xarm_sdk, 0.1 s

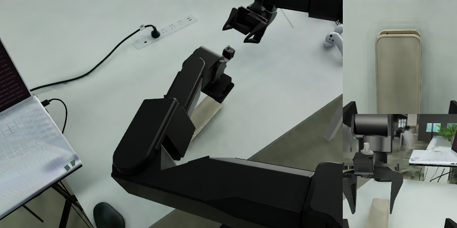R 455 -236 189, -2 99 13, 100 1 3, 73. L 404 -64 105, 1 -26 -97, -100 -6 0, 71. Camera 118 431 814, 37 -42 -83, -74 -67 1
right.set_servo_cartesian([455.2, -236.3, 188.5, 13.7, -82.3, -102.9])
right.set_gripper_position(623)
left.set_servo_cartesian([404.3, -64.5, 105.1, 179.7, -14.9, -86.5])
left.set_gripper_position(601)

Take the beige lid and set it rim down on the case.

right.set_servo_cartesian([455.1, -236.1, 188.4, 13.6, -82.3, -102.8])
right.set_gripper_position(630)
left.set_servo_cartesian([406.3, -62.5, 110.0, 179.7, -15.4, -86.4])
left.set_gripper_position(615)
